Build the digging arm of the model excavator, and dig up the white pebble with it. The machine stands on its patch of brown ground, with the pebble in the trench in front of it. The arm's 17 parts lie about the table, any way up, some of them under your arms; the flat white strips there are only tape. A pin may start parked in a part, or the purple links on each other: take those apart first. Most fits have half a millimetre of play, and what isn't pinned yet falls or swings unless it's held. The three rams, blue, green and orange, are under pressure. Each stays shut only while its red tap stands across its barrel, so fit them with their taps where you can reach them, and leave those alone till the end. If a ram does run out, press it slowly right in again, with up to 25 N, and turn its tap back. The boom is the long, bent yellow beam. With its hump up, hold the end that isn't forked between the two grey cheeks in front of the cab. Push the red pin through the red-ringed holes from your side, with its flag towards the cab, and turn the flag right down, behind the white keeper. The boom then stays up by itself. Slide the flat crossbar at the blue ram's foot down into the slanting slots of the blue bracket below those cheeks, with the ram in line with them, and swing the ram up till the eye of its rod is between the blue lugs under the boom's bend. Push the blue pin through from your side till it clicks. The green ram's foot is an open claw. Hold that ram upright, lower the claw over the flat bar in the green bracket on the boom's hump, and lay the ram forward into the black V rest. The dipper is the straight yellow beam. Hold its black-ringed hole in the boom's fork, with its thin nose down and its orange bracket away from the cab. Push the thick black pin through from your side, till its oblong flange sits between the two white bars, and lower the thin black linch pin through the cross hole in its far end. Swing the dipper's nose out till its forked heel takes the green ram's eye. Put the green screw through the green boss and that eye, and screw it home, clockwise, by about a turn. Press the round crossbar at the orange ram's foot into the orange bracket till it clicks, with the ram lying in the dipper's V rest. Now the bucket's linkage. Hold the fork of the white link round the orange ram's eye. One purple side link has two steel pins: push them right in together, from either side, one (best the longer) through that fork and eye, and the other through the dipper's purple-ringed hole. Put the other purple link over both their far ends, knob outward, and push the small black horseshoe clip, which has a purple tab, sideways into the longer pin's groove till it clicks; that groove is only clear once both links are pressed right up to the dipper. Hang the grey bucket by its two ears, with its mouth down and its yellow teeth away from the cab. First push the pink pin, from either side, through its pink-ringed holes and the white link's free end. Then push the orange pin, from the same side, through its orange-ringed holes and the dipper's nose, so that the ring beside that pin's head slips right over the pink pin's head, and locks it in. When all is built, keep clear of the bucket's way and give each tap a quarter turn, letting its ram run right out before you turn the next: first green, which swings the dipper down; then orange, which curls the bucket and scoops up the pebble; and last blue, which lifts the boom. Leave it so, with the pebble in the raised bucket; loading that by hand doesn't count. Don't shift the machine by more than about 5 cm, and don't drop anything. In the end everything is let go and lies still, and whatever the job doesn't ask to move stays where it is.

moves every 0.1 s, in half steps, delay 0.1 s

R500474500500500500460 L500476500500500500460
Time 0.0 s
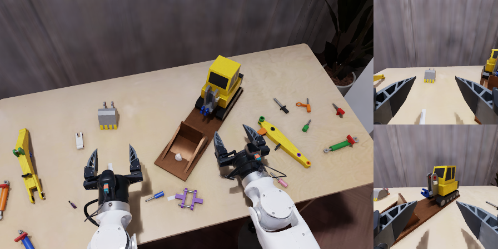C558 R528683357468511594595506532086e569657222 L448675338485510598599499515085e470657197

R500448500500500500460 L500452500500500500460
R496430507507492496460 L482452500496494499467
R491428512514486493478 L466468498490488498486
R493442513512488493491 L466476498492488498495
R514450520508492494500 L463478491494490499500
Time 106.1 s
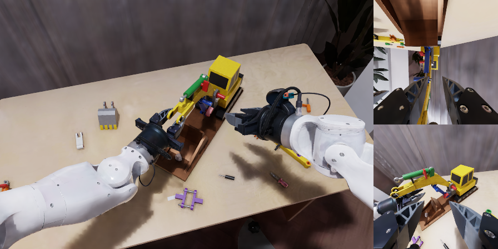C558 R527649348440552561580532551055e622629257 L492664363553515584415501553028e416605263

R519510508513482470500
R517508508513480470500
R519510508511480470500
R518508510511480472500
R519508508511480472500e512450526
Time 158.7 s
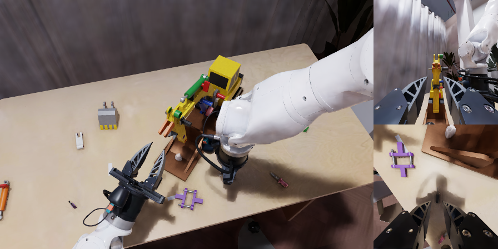C558 R527691328500600498522502597024e566562307 L480651326548463580585499448032e424644206

R500508502
R501504502
hold
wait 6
R498516500501502502500
R500532500503506505500
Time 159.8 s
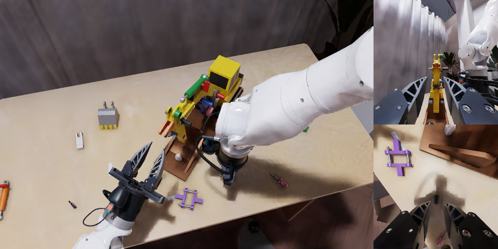C558 R527693328499600500522501598024e565563308 L480651326548463580585499448032e424644206

R503542497501508502500
R503544497500508502500
R500536498
R500528498
R500514500
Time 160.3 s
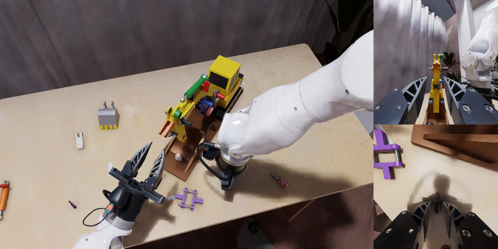C558 R527702328497600500527500596024e565570310 L480651326548463580585499448032e424644206

R500504500
R500500502500500500476
R500500500500500500476
R500500500500500500490
R500500500500500500492
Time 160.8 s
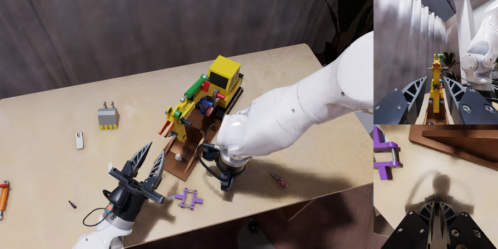C558 R527704328497600500527500596009e565571310 L480651326548463580585499448032e424644206

R500500500500500500492
R500500500500500500492
R500480500
R500462500
R500450502e525468489
R498446501e527468488
R496466501
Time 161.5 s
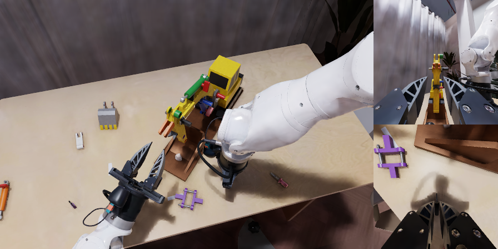C558 R527697328498600500527501596009e567567309 L480651326548463580585499448032e424644206

R496488501
hold
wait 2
R490492500503506505492 L497500497495504495496
R481488502506514508492 L493500496490510491500
R471482501509520512492 L487504495484514488500
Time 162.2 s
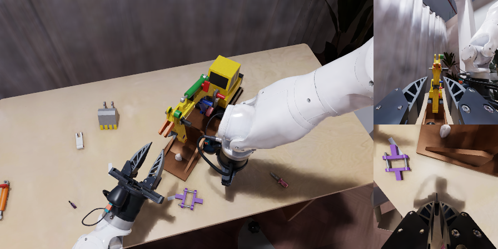C558 R526693328495600502530499595009e570564308 L480651326549464579584495446030e423643206

R465480502510522517492 L485504494481516485500
R463478500509524521492 L478506489479518485500
R463476501511526521492 L472506487477520484500
R463478500511528523492 L464510485477520484500
R463478500509528525492 L458510486477520484500
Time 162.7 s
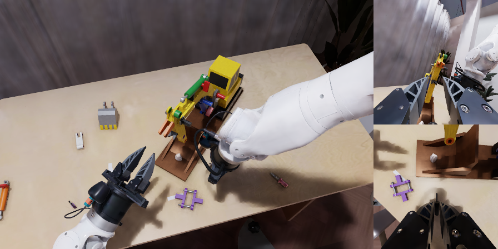C558 R517688329481597515552497586009e576564307 L475653323557470577571471436029e416636206

R466480498507526524492 L452516487475518484500
R466482496507526524492e535524500 L448516486475518484500e487480495
R466484496506526526492e537530500 L446522485475518484500e488484497
R465486494506524528492 L440524486475516484500
R468486495504524528492 L439528488475516486500
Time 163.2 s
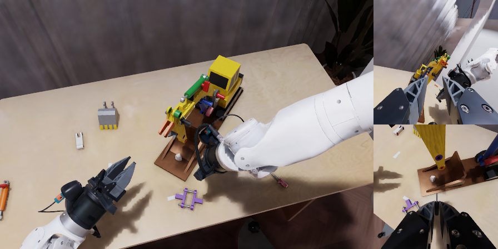C558 R508683330464588530571505570009e584569307 L464656318567477571551445434029e411631206

R468486495502524527492 L439530490477516486500
R468486497503522530492 L447530500478514489500
R468486497503520530492 L454530512480512489500
R470486495501520529492 L484516523487508493500
R468484497501520531492 L505506530493502496500
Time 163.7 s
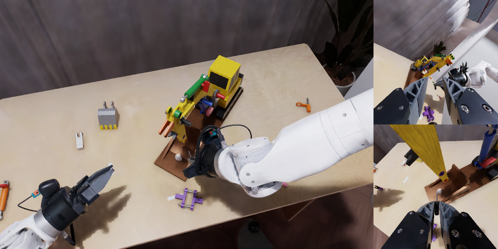C558 R499678330449575543581524554009e589576307 L452663317574482565534427441029e410630211

R468486497498520533492e518550500 L510500519
R466488496498518533492e515552499 L501504506
R466488496498518533492 L498504501
R464486496498516533492
R464486496496514534492
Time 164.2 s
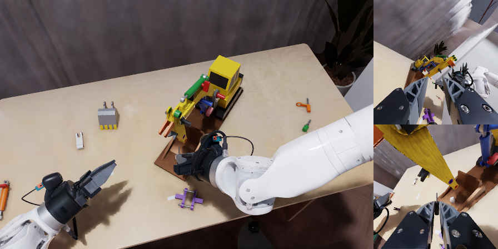C558 R490674330438557553578548540009e592588307 L453663320574482564532425442029e411632213

R464486498496514534492
R465486500496514534492
R461486499496512534492e508574485
R459486499494512535492e507582481
R459484501493512537492
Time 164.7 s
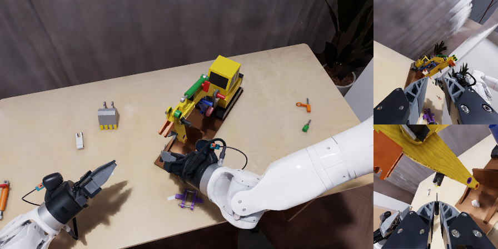C558 R480669330429537560562572530009e592602305 L453663320574482564532425442029e411632213

R455484500494510535492
R453484497494508534492
R471492499495506519492e498560475
R477494501497504514492e502554474
R475490502496504516492
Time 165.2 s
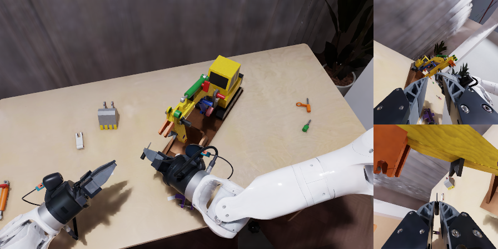C558 R470664330425520563543587523009e590618301 L453663320574482564532425442029e411632213

R473492500496502516492
R482494500497502512492
R485496501498502508492e499532479
R485494501499500506492e499534477
R487498501497502505492
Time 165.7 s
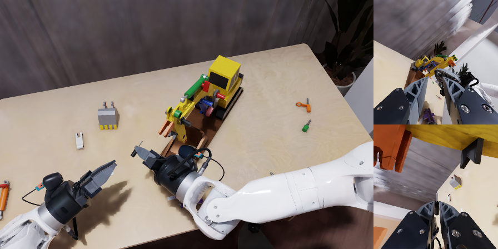C558 R464662330424513564533592521009e588626297 L453663320574482564532425442029e411632213

R487496501499502506492
R486494499499500506492
R489498502499502506492e496524483
R494498501e500522484
hold
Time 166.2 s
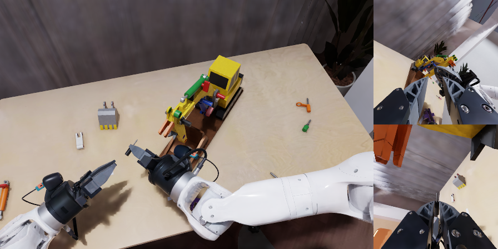C558 R461661330424510565529594519009e587631294 L453663320574482564532425442029e411632213

hold
hold
hold
L508498508
L517496514501502502500
L524494518
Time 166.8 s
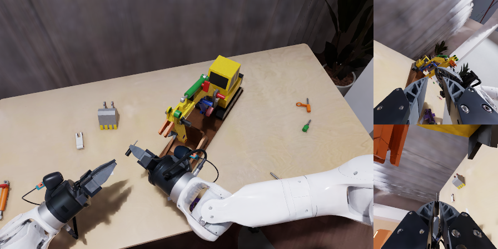C558 R461661330425510565529594519009e587632293 L453663322574483565533425442029e411632214

L524494518
L520494511
L517494508
L517496508
L519496508
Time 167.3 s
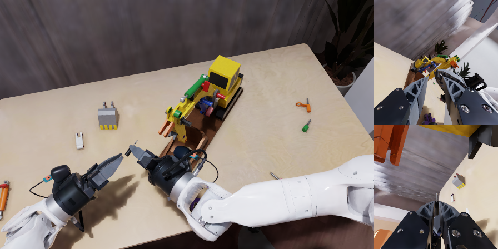C558 R461661330424510565529594519009e587632293 L457662325575483564533426442029e412633216

L517496508
L515496508
L515496508
L513496505
L510496500
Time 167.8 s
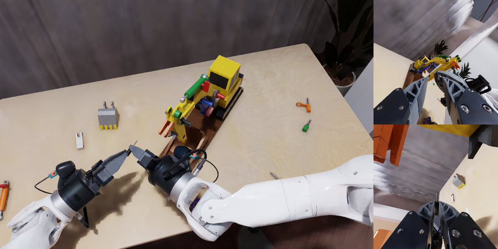C558 R461661330424510565529594519009e587632293 L459662327575483564533426442029e413634217

L506498499
L504500499502502500471
L504500499502502500471
L504500499500500498486
L502500499500500498492
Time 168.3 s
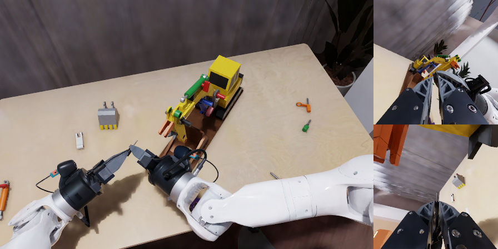C558 R461661330425510565529594519009e587632293 L460662327575483564533426441008e413634218

L502500500500500500492
L504498501500500500492
hold
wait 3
R500500500500498500514
R500500500500498500514
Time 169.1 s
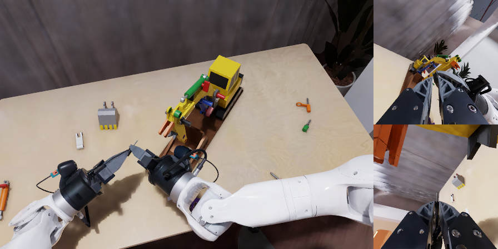C558 R461661330424510564529594519011e587632293 L460662327575483564533426441009e413634217

R500500500500500500510
hold
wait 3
R510500494 L490500500500500508492
R520498484 L481498502500498516492
R523502483 L470492505500496527492
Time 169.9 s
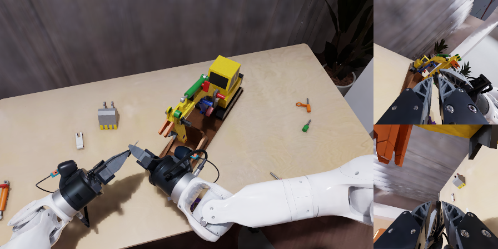C558 R462660329424509564528594520021e588632293 L460662327576486564536427442009e412633217

R518504486e520514478 L468486507503496531492
R510502492e514520477 L463482508504496534492
R504502499 L463482508506498536492
L465478508510500537492
L467476511510500537492
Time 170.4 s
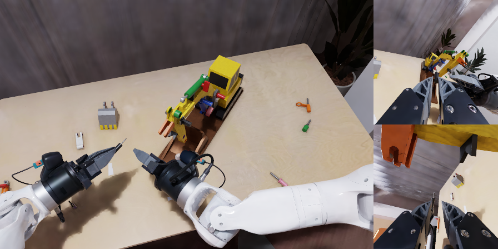C558 R465660327424510564529594520021e591634289 L451660329575507566557443441009e406623214

Re504514484 L469476511512500536492
Re504516482 L471474510514502536492
R504504501 L475474511515504534492
L477470511516506535492
L479470511519506533492
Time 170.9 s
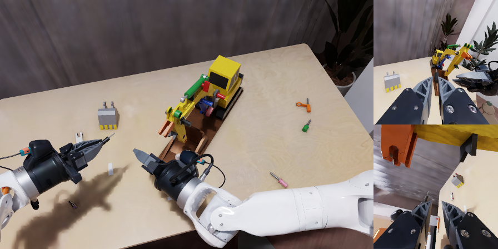C558 R465660326424510564529594519021e592636287 L444655331571524566570471435009e402615214

L481468512519508531492
Re502514484 L485470511519510531492
Re502516482 L489468512519510531492
L493468511520512529492
L495468511520514529492
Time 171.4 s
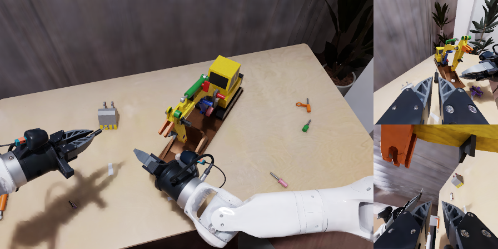C558 R465661327424510564529594520021e592637285 L441649334569533565568504426009e400611215

L497470512520516529492
L501468513520516527492
L505470514521518525492
Re501510488 L505472512521518525492
Re499512485 L507474512518518527492
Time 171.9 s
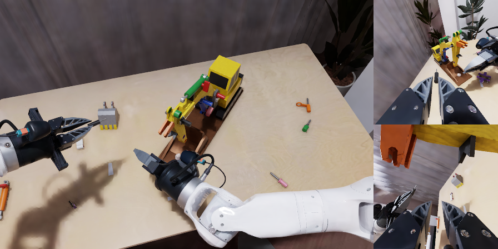C558 R465661327424510564529594520021e592637285 L441642336569540561551534421009e400610218

L510476509516520526492
L514474511517520525492
L514476511516520526492
L516476510514522526492
L518476510514522526492
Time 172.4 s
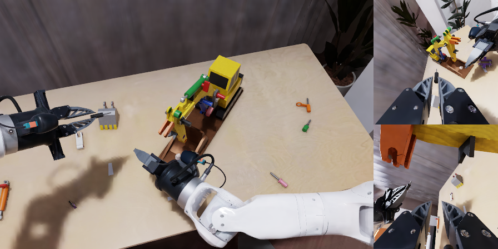C558 R465661327424510565529594520021e593639283 L444636338568549554524555420009e400610225

L520476513514522526492
L522478511512522527492
Re498508489 L524480510512522527492
Re498510489 L527480508512522527492
L531482509510522527492
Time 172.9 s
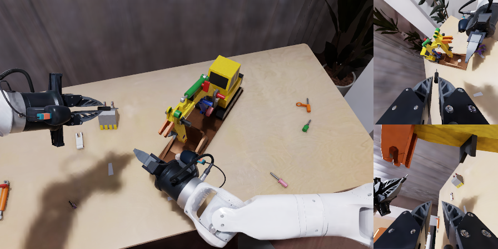C558 R465661327424510564529594520021e593639283 L449632341565560547492566425009e402610234

L533482510510524529492
L533482508508524529492
L533482508506522528492
L535486508505522530492
L537488509505522530492
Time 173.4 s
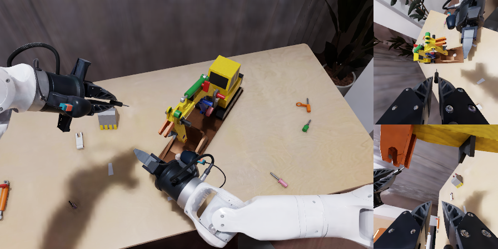C558 R465661327424510564529594519021e593640282 L457628343554575538456563436009e406606247

L539488507505522530492e512456544
L539490507503522531492e511448542
L535492506502520533492
L539494507502520533492
L542496506500520533492
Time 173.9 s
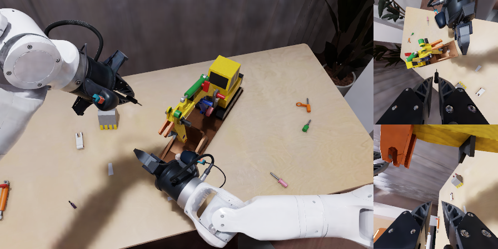C558 R465661327424510564529594519021e593640282 L466626344538587532431549447009e410598258

L541496508498518533492e532444547
Re498508491 L541498508498516534492e533428543
Re498508491 L537498507498516534492
L540502505498516534492
L535502506498514533492e549428534
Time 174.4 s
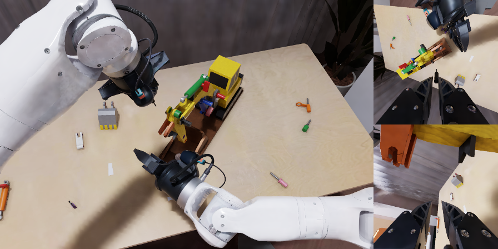C558 R465661327424510564529594520021e593641281 L477626346515596526412525459009e420586270

L524500504499508520492e535442518
L516500504498506516492
L516502504498506518492
L520502503498506516492e536462515
L510500502498504510492e524460504
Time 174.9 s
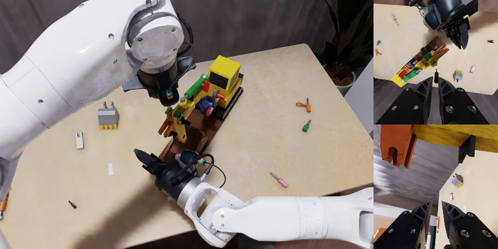C558 R465661327424510564529594520021e593641281 L484627346498597523406506467009e430574276

L501504502
L501510502501500504492
L504514501e511474498
L506516499499502504492e513466497
L498508501
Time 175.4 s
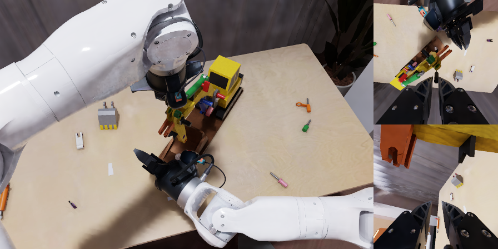C558 R465661327424510564529594520021e593641281 L485629347495597523405503468009e433568276

L498504500
Le501490496
Le501490496
hold
hold
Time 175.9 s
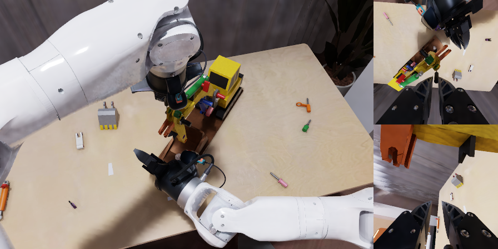C558 R465661327424510564529594520021e593641281 L485630347493597523405501468009e434565275

hold
L501502496507500496492
L500504490514500493492
L494502490509498496492e480478479
L496502491509498496492e483472475
L492500492515498495492
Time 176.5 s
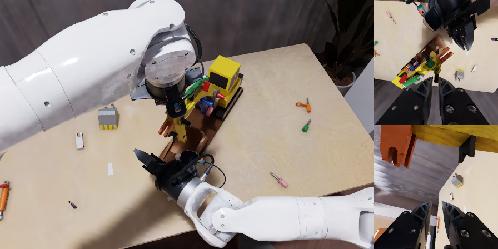C558 R465661327424510564529594520021e593641281 L486631345498595530406508468009e430564272

L492502492509500496492
L495502497
hold
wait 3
L498504500502500500492
L498504500
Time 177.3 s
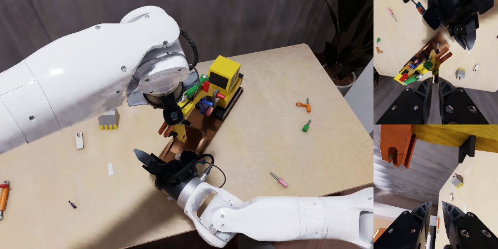C558 R465661327424510564529594520021e593641281 L485631344499594535406511468009e427562269

L498506500
hold
Le503488497
L500502500e503486495
L500502500
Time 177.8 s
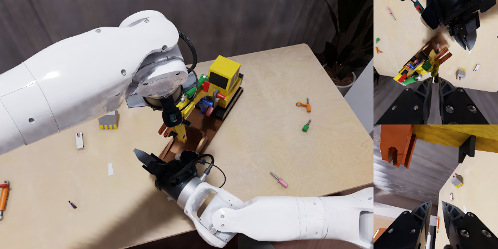C558 R465661327424510564529594520021e593641281 L484632344500593536406512468009e427562269

L502504500
hold
L502504500
L502504500
L502506500
L502506500
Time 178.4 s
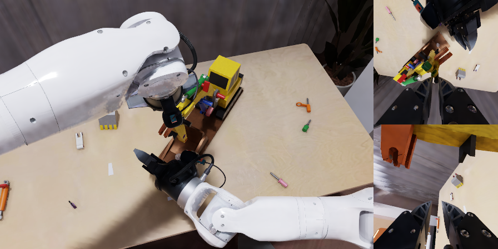C558 R465661327424510564529594520021e593641281 L485633344500593536406512468009e427561269

L502508500
L502510500
L502510500
L502510500
L502508500
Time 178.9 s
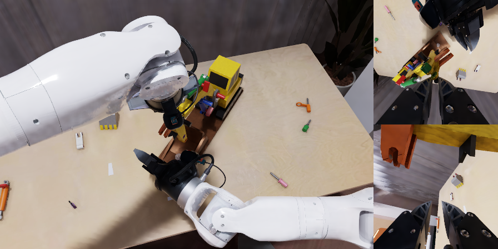C558 R465661327424510564529594520021e593641281 L485635345500593536406512468009e427562269

L502506500
L502504500
L500504500
L500504500
L500504500
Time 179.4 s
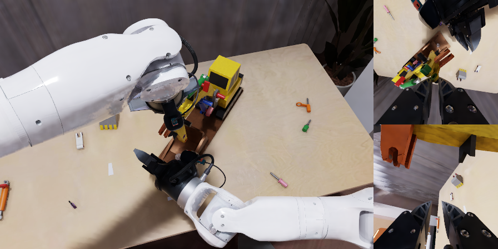C558 R465661327424510564529594520021e593641281 L485636345500593536406512468009e427562270

L502504500
L502506500
hold
hold
hold
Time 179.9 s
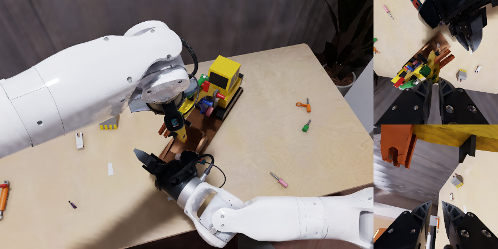C558 R465661327424510564529594520021e592640282 L485637345499593536406512468009e428563270

hold
R498496501500504492500
R495492505500506482500
R489482502501504478500
R491484502503504472500
R490488500502504467500
R488490499502504466500e455486533
